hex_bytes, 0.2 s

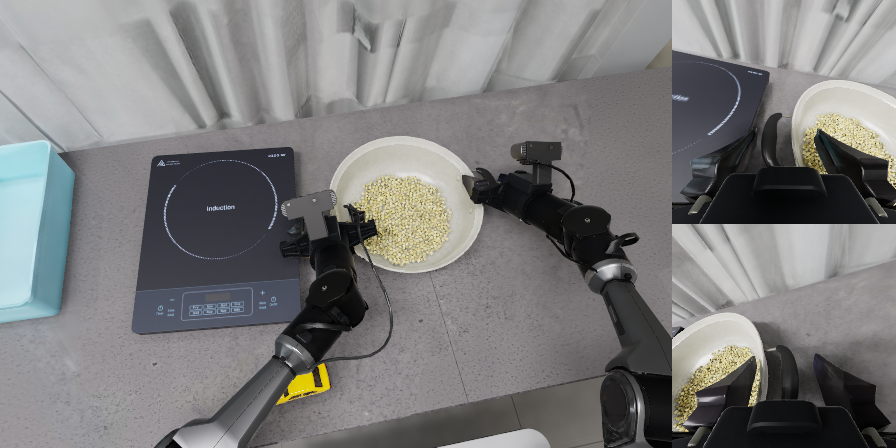R 278 688 413, -32 59 74, 94 28 18, 75. L -16 678 334, -7 58 81, 97 -16 19, 77. Camera 754, 0 90 43, 100 0 0

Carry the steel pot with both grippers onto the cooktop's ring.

7F380381F8008008003C27E17F783F80080080039D
